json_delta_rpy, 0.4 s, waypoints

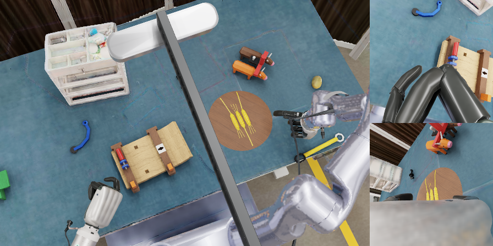R 305 -387 97, 80 43 -43, -7 -64 -77, 68, tips -18 87 127, -32 139 145, -31 74 86, -43 74 67, -58 71 57. L 277 200 150, 61 -6 -79, 32 -89 32, 27, tips 20 96 117, 44 115 141, 34 77 77, 47 83 63, 62 81 51. Camera -24 59 1262, 33 -12 -94, -35 -94 0

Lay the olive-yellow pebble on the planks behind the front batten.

{"right": {"position": {"x": 15.6, "y": -79.7, "z": -20.9}, "rotation": {"roll": -18.8, "pitch": -2.6, "yaw": 18.3}, "grip": 0.77, "thumb": {"thumb_x": 0.1, "thumb_y": 0.3, "thumb_z": -0.3}, "index": {"index_x": 0.0, "index_y": -0.5, "index_z": 0.0}, "middle": {"middle_x": 0.1, "middle_y": 0.0, "middle_z": -0.2}}, "left": {"position": {"x": 0.1, "y": 0.1, "z": 0.2}, "rotation": {"roll": 0.0, "pitch": 0.0, "yaw": 0.1}, "grip": 0.33, "thumb": {"thumb_x": -0.1, "thumb_y": 0.1, "thumb_z": -0.2}, "index": {"index_x": 0.0, "index_y": -0.4, "index_z": -0.2}}}
